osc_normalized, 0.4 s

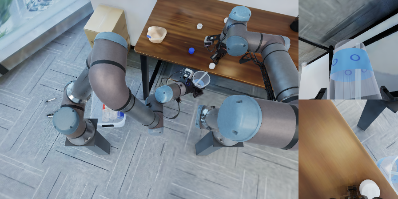R 346 -343 21, 0 0 -100, -60 80 0, 0. L 261 -260 -60, 49 -73 -47, 85 51 10, 82. Camera -265 17 834, 42 1 -91, 0 -100 -1

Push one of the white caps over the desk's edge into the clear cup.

[-0.058, 0.077, -0.002, 0.000, 0.000, 0.000, 0.99, 0.000, 0.000, 0.000, 0.000, 0.000, 0.000, -0.85]
